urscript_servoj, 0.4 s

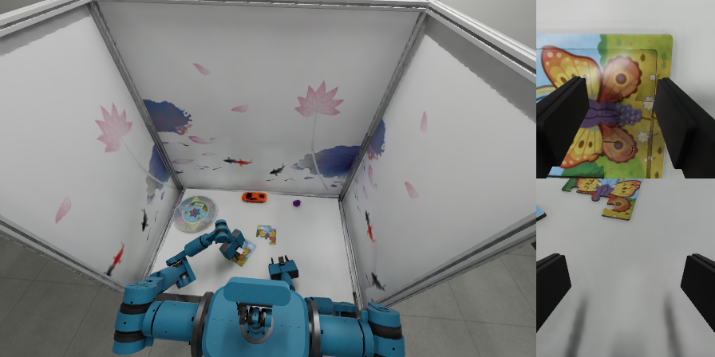R joints 115 -88 2 110 -24 -94 -109, 374 -73 59, 76 19 -63, 25 -97 1, 72. L joints -117 -85 146 -109 -40 108 48, 389 161 41, -11 -24 -97, -88 48 -2, 44. Camera -83 -29 1294, 65 4 -76, 8 -100 1
servoj([2.0047, -1.5408, 0.0382, 1.9130, -0.4256, -1.6477, -1.8982]) # right
rq_move(0) # right
servoj([-2.0399, -1.4861, 2.5411, -1.9015, -0.7031, 1.8808, 0.8371]) # left
rq_move(98) # left

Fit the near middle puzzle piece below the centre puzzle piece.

servoj([-2.0306, -1.4872, 2.5279, -1.8992, -0.7114, 1.9063, 0.9204]) # left
rq_move(99) # left
